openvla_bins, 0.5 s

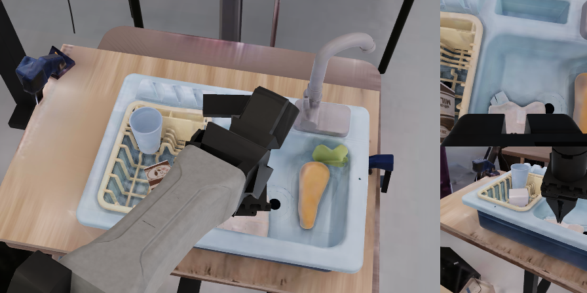R 22 89 782, 1 9 100, 100 2 -1, 1. Camera 786, 0 -52 -85

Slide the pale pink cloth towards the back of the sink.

128 130 131 128 128 128 7
